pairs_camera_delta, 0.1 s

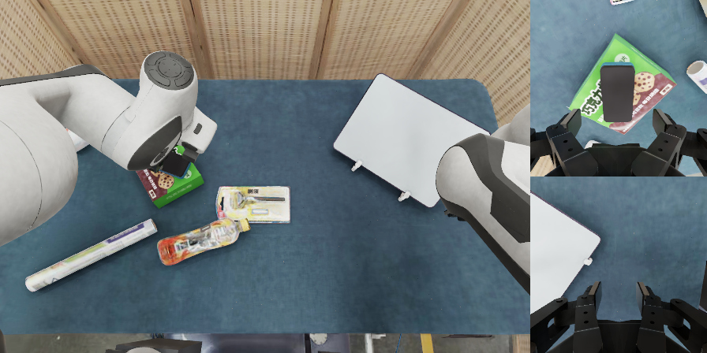R 361 44 666, 0 39 92, -1 92 -39, 40. L -224 -62 785, -28 27 92, -38 85 -36, 80. Camera 855, 1 -39 -92

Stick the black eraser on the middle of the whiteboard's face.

R: position x=+0 y=+0 z=+0 grip=+1 | L: position x=-1 y=+1 z=+3 rotation rx=+0.1 ry=-0.1 rz=+0.0 grip=+1
